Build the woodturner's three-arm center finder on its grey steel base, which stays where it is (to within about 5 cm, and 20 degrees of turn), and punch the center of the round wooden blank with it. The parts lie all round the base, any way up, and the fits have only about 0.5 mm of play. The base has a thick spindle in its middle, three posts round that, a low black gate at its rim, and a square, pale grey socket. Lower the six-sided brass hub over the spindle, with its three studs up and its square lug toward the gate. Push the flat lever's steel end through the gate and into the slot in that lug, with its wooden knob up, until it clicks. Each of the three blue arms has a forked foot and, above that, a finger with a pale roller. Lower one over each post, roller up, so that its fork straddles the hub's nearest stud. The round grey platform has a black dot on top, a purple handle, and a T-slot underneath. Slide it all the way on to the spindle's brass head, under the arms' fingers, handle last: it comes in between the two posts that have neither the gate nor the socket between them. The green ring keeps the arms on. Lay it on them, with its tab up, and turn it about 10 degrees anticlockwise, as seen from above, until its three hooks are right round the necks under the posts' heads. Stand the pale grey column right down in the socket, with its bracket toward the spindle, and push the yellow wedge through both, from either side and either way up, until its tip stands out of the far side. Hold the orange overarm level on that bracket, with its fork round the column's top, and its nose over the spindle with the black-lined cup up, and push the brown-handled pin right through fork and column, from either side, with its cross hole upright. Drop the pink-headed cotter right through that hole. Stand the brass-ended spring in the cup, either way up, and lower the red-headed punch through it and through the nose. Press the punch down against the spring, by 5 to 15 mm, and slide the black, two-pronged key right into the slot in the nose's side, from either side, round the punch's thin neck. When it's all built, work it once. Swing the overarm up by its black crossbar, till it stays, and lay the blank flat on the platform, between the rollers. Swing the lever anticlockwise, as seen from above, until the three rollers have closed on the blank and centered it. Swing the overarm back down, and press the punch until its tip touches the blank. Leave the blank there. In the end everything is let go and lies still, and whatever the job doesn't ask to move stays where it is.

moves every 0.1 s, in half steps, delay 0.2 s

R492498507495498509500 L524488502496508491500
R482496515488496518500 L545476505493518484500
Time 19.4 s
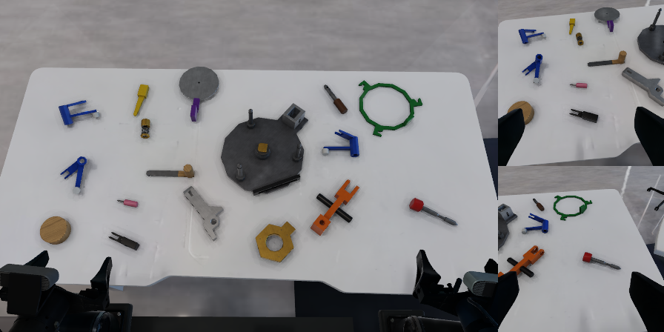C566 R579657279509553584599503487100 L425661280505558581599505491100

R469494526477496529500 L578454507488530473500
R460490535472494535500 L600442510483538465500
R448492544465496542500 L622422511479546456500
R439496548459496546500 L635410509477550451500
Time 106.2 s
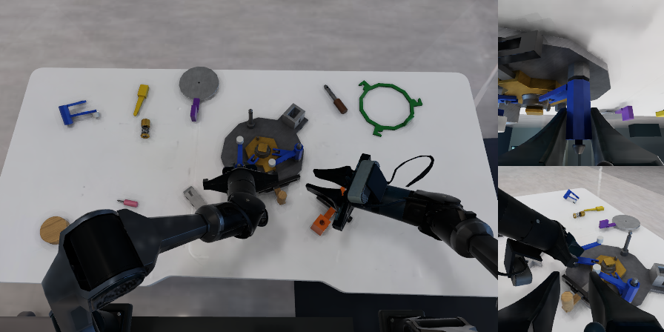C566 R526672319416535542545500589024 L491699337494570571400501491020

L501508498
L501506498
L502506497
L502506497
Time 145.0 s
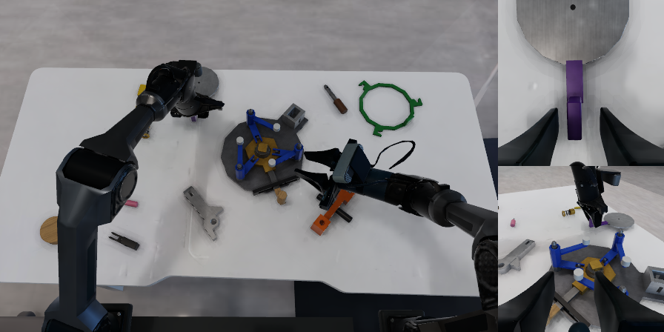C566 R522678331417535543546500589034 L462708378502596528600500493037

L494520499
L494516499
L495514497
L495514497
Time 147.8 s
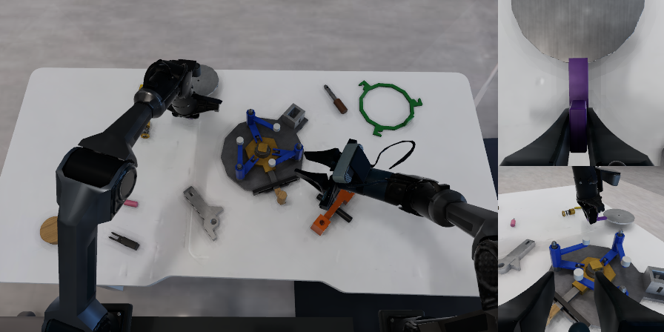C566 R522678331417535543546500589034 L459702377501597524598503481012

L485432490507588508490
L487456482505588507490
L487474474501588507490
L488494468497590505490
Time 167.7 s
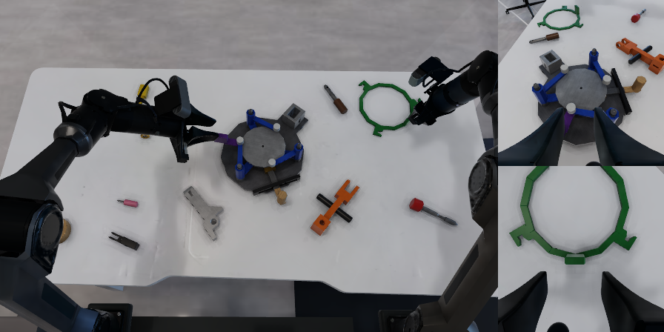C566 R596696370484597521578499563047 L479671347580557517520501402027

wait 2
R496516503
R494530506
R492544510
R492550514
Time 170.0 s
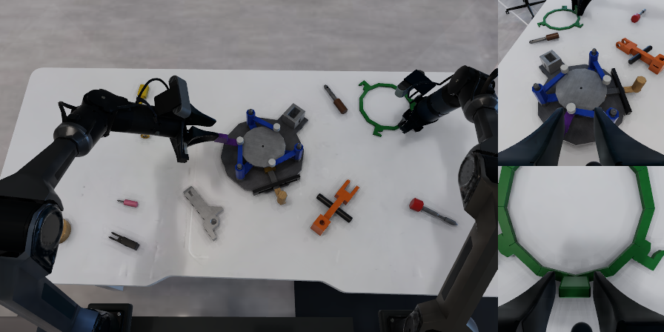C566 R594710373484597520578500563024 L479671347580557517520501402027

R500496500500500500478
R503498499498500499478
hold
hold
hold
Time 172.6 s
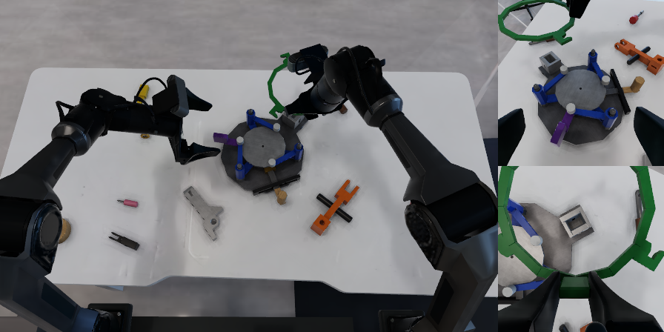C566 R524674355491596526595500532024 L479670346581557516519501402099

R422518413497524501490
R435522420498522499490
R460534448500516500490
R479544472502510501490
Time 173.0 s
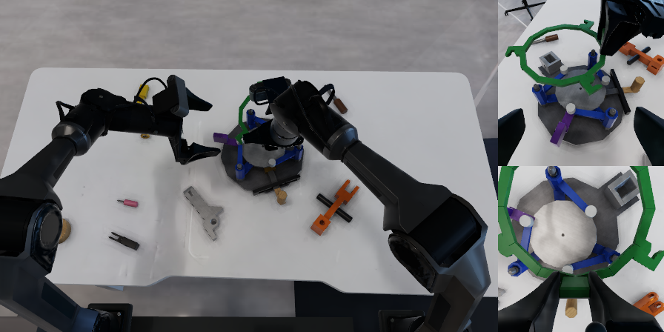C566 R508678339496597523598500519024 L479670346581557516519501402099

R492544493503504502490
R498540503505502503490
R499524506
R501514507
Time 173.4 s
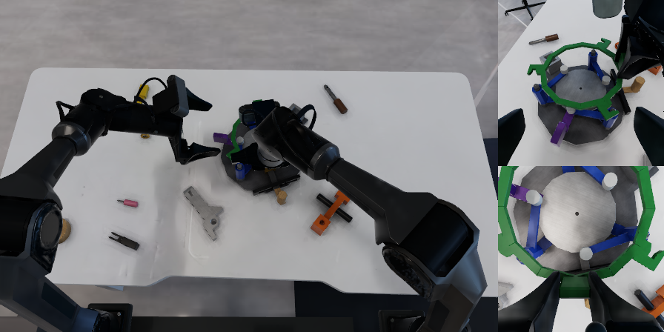C566 R506685334497597523599499515024 L479670347581557516519501402099

R501508507
R502506505
R502506505
R502506505
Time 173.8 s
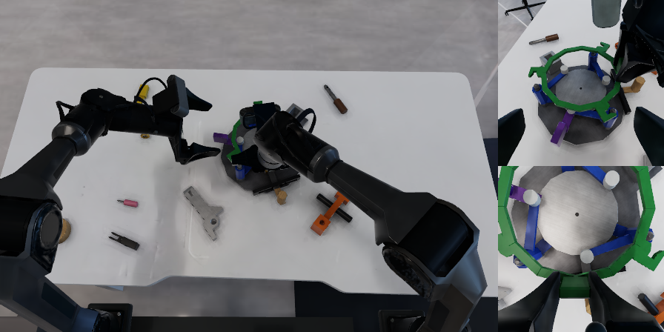C566 R506686335497597524599500515024 L479670347581557516519501402099

R500504504
hold
hold
hold
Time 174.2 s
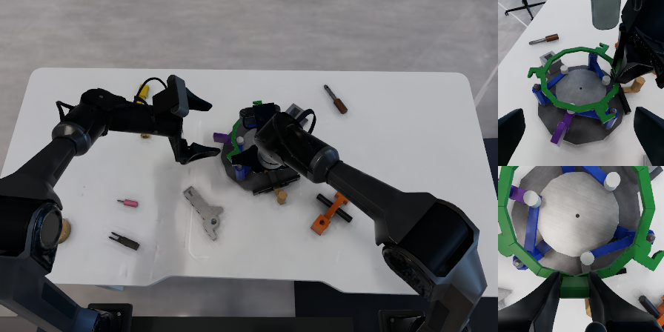C566 R506686335496597525599500515024 L479670347581557516519501402099

hold
R501500498
hold
R503506499
R503510499
R500510500
R499512502
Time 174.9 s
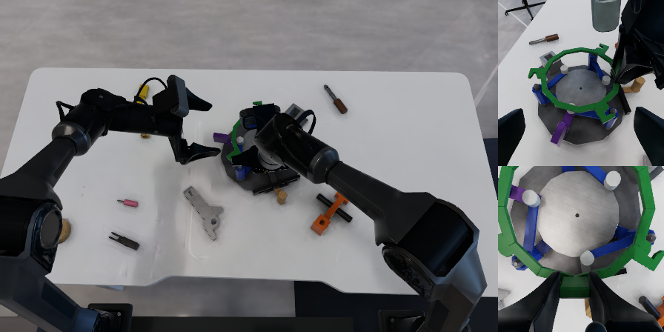C566 R506687335496597525599500515024 L479670347581557516519501402099

R499512502
R500514500
R500514500
R502510501501498498490
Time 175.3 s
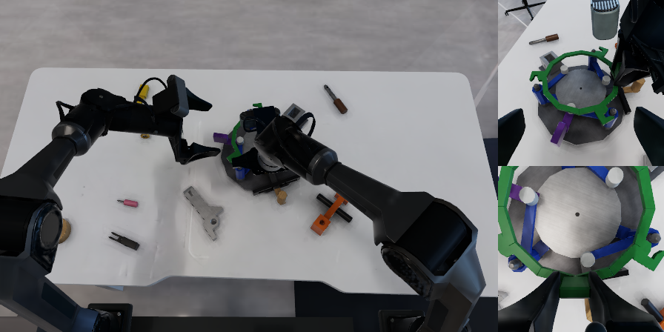C566 R506689335496597525599500515024 L479670347581557516519501402099

R503506504503496499490
R503504502
R503506502502494501490
R503504502500494500490
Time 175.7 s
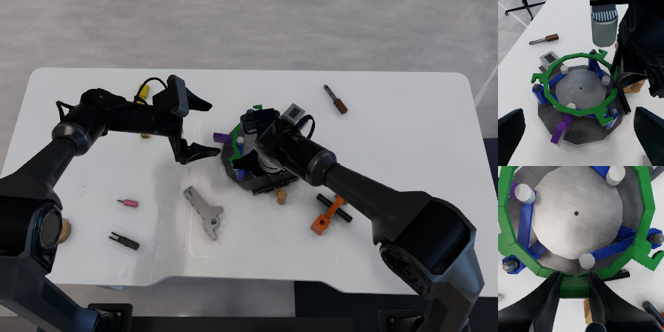C566 R506691335497597525599499516024 L479670347581557516519501402099

R503500504500494500490
R503498504
hold
hold
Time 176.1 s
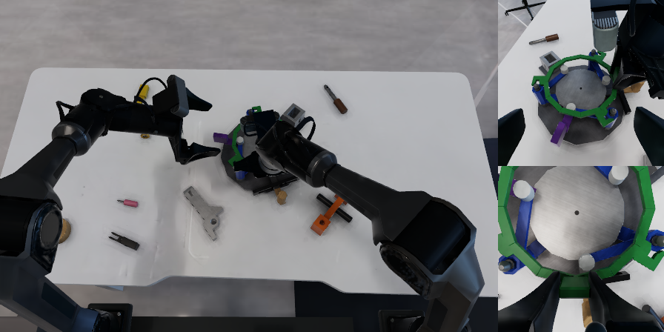C566 R506692335496597526598499518024 L479670347581557516519501402099

hold
hold
hold
hold
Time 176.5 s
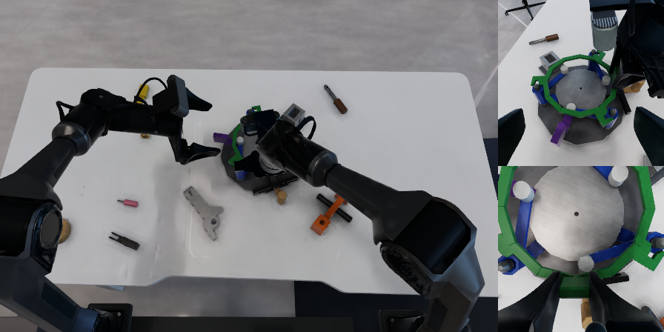C566 R507692335496597526598499519024 L479670347581557516519501402099

hold
R503500499500498500490
R503500499500496500490
R504500500500492500490
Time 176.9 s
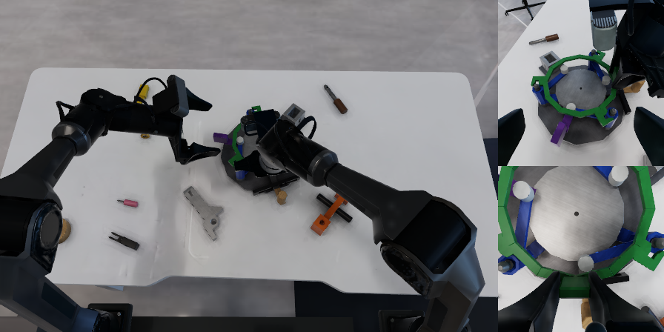C566 R507692335496597525598499519024 L479670347581557516519501402099

R507500499500488500490
R507500499500486500490
R505500498500486500490
R505502498500486500490
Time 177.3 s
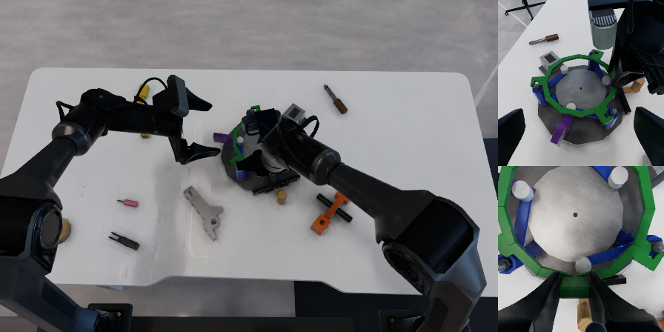C566 R508692336494597525597499524024 L479670347581557516519501402099

R504502500500484500490
R504502500500484500490
R506502501503482499490
R507502504503482499490
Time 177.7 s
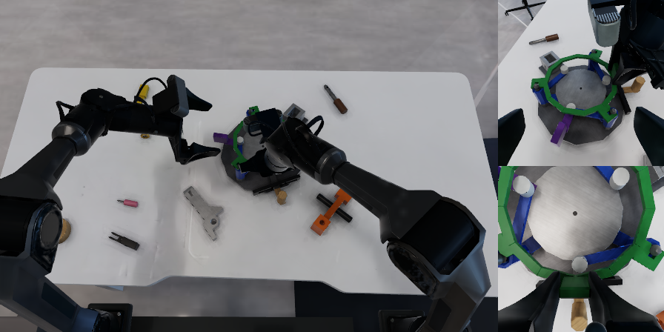C566 R509692335493597524596500529024 L479670347581557516519501402099

R508502502502484501490
R503500502500490500490
R503502502501490498490
R503502502501492498490
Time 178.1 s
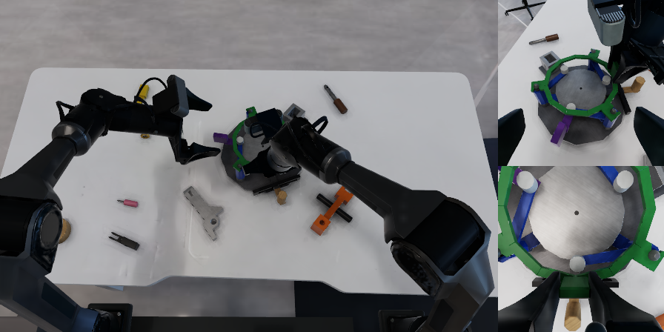C566 R509692336490597524594501535024 L479670347581557516519501402099

R503502502501492498490
R503502502501492498490
R503502502501492498490
R503500502501494498490
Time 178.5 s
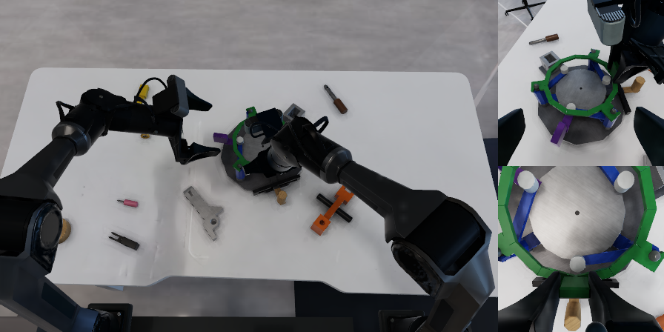C566 R509692336490597524593501536023 L479670347581557516519501402099

R503502502501494498490
hold
hold
hold
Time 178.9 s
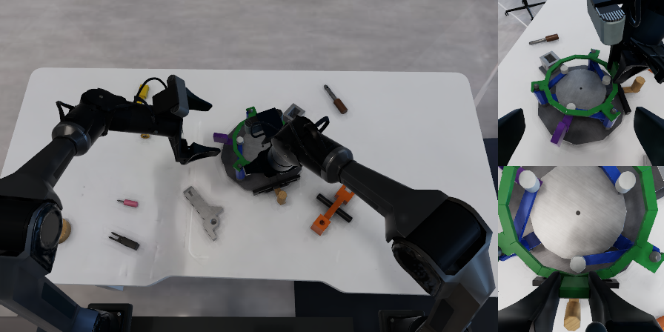C566 R509692336489597523593501537023 L479670347581557516519501402099

hold
R500500500500498500516 L503478504502498501460
R498498499499500502516 L505456507506498501460
R498498499499502502512 L511420513508492502460
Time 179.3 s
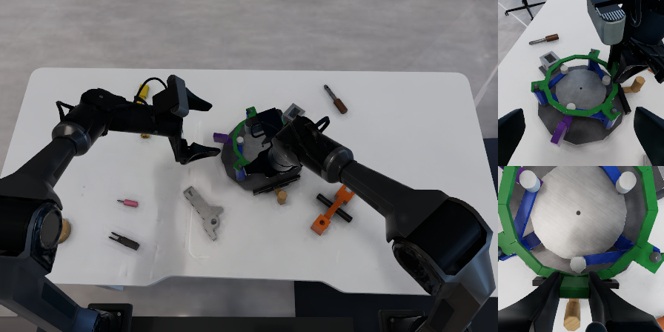C566 R509692336489597523592501538025 L479670347581557516519500402085

R493496496498512503500 L516390516507486504472
R493496496497514505500 L527370517498476503486
R493496496497516505500 L533362518491466504500
R491496495497516505500 L535368519482456499500
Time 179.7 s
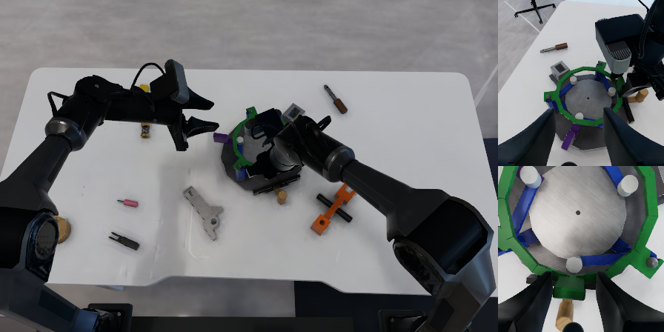C566 R510692336489597523590499543038 L481656350579557523526503403039

R491496495497516505500 L533378518478450495500
R495484493497514505500 L530386521476444489500
R496472491498512503500 L529390523476440485500
R502446485498508503500 L528414527474440481500
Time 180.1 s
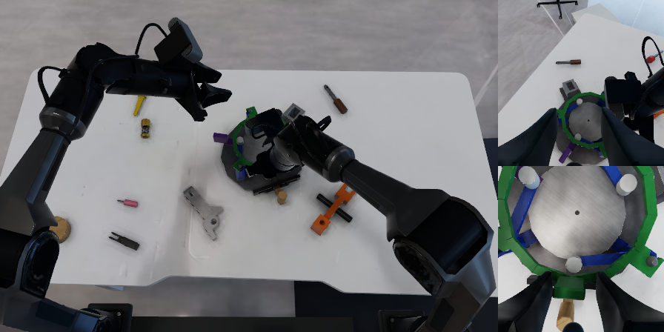C566 R510692336490597523591500540038 L487638353572560534549490413039

R503422481498506503500 L529438530472442480500
R464428473499498502500 L526500535470454488500
R426444468499488502500 L526552540471468495500
R385480456499480502500 L529566539481482501500
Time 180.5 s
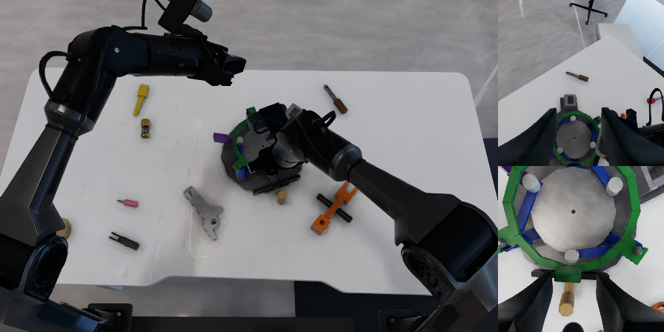C566 R510683335489597523592500539038 L492628357565561545571472435039

R361516450498476499500 L533558539490490501500
R362542444495478497500 L531532531
R371548440496478495500 L529514525505496498500
R392546442497482496500 L518498517508498498500
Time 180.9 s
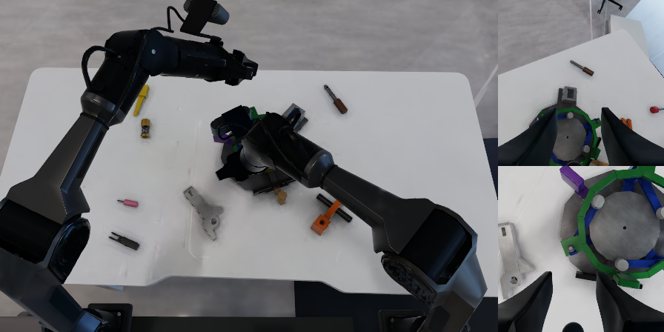C566 R489682328485596522585501553038 L497641362561568541576466445039

R405542445499484497500 L509488512508498498500
R428542457499490497500 L504484509507498499500
R444542469499494497500 L503484506505498498500
R465540485 L504484505505498498500
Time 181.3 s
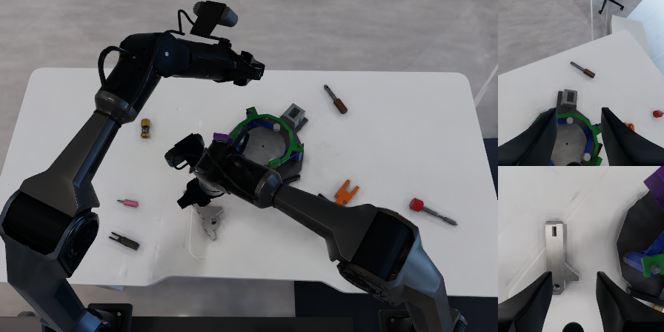C566 R472690319484597520577500563038 L499643364561567542576466445039

R479538497 L503486504
R487524502 L503488504
R489510503 L501490503
R493504501 L500492500
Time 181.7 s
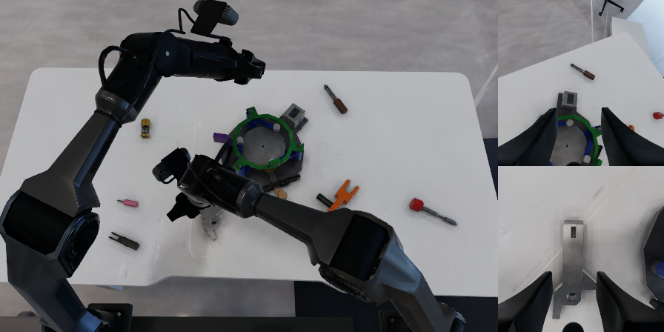C566 R469696318485597519576499565038 L499642364561566544576466445039

R494502499 L500496500
R494502499
R494504499
R494502499
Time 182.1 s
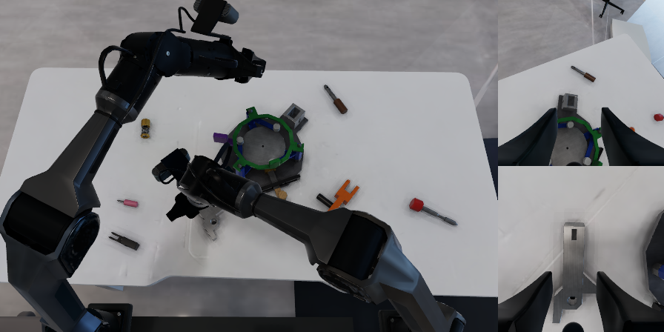C566 R469696318485597519576499564038 L499641365561566544576467445039

R494502499
R496498500
hold
hold
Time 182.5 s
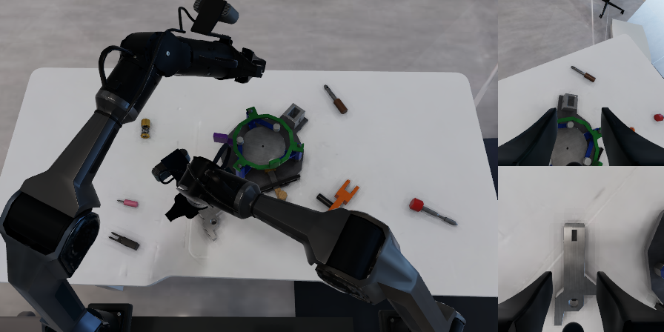C566 R468697318485597519577499563038 L499641365561566544576467445039

hold
hold
R497516501500500500515
R495530504500500500515
R493544508500500500507
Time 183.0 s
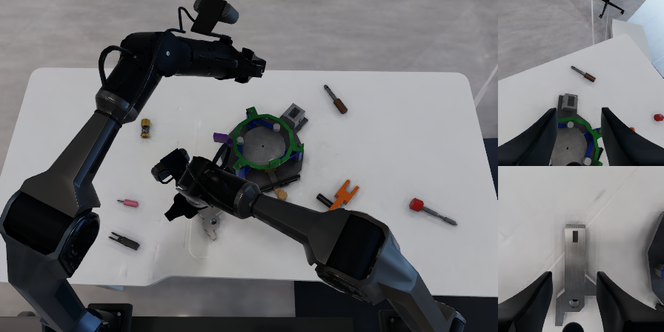C566 R468697318485597520577500563045 L499641365561566544576467445039

R493554508
R495552509
R499548511
R500538509
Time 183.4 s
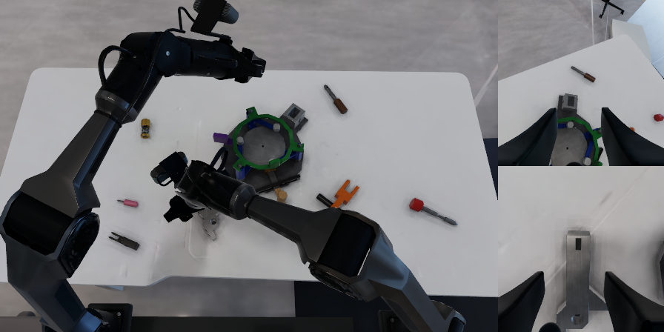C566 R466704319484597520577500564052 L499641365561566544576467445039

R501528507
R501518507
R501512507
R503508506
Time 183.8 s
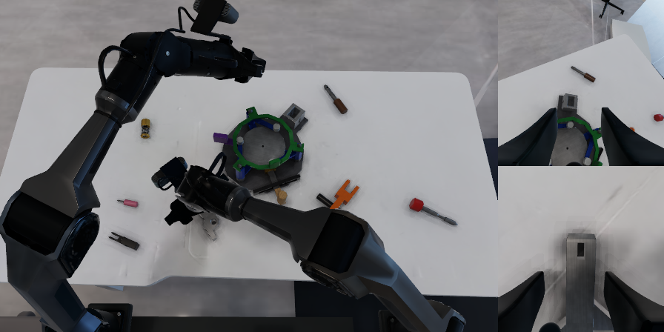C566 R465709319485597519577500564052 L499641365561566544576467445039

R503504506
R503502506
R504502505
R504502505
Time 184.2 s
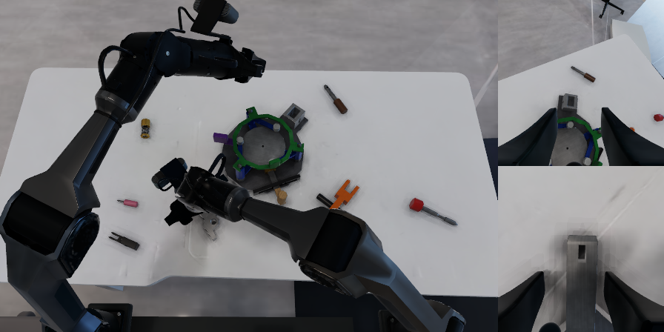C566 R465710320484597519577500564052 L499641365561566544576467445039

R504500505
R504500505
R504502505
R503502502
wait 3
R501500498500500500460
R503500499500500500460
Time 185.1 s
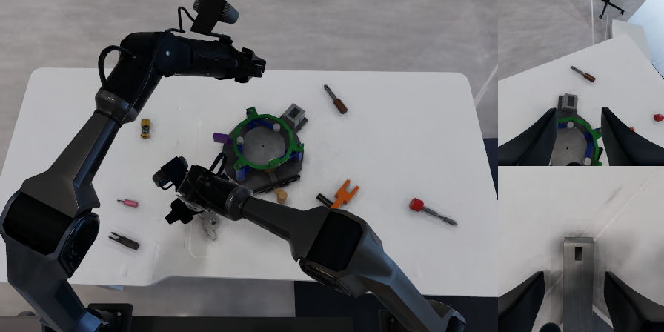C566 R465710320484597520577500564052 L499641365561566544576467445039

R501500498500500500463
R501500498500500500475
R501500498500500500475
R501500498500500500475
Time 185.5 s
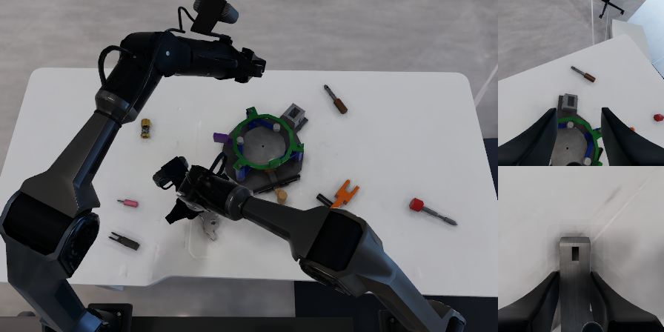C566 R465710320484597520577500564026 L499641365561566544576467445039

hold
hold
hold
hold
